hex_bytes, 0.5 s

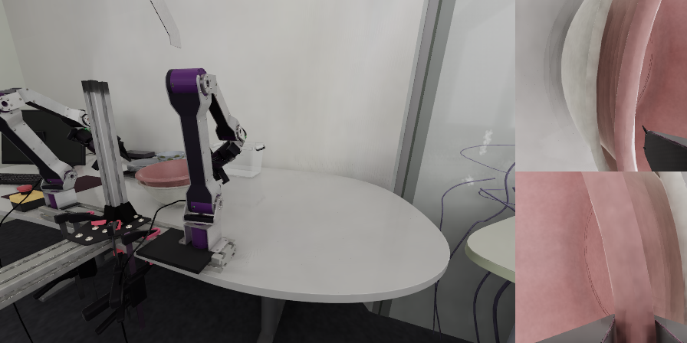R -210 214 751, -71 59 38, 53 80 -27, 15. L -534 200 810, 75 67 0, 67 -75 0, 68. Camera 348, 0 27 96, 100 0 0

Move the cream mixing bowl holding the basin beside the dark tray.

8067EE7FC803803806A9F8008008008008008003B1
